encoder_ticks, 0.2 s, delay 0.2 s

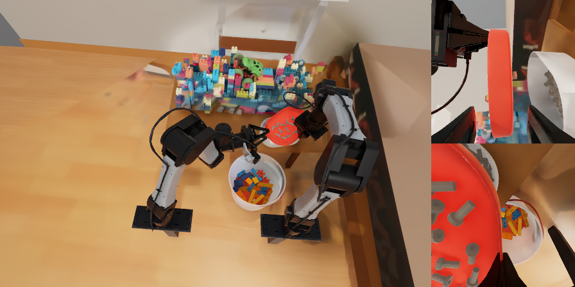R joints -9 95 79 -70 -5 39, 311 -265 140, 8 8 -99, -74 -66 -11, 2. L joints -37 119 40 79 35 90, 312 -129 130, 31 -95 0, 1 0 -100, 47. Camera -179 37 891, 50 2 -87, 6 -100 1
1946,3134,2951,1249,1987,2492,2,1626,3404,2504,2952,2443,3075,47

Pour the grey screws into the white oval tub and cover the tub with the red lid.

1946,3134,2951,1249,1987,2492,0,1621,3419,2521,2956,2424,3062,38
